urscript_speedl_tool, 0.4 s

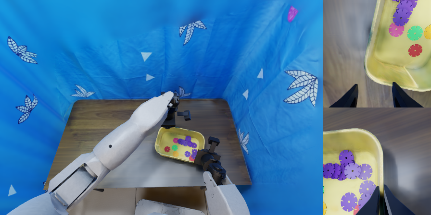R 206 783 243, 5 74 67, 96 15 -23, 6. L 28 719 362, -1 100 1, 0 1 -100, 43. Base. Head 10 58. Camera 844, 0 84 54, 100 0 0

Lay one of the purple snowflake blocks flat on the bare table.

speedl(in_tool([0.063, 0.036, 0.055, 0.12, -0.05, -0.09]), a=5) # right
rq_move(245) # right
speedl(in_tool([0.124, -0.028, 0.035, -0.03, -0.01, 0.01]), a=5) # left
rq_move(130) # left
set_base([0.000, 0.000, 0.000])
set_head([0.00, 0.00])
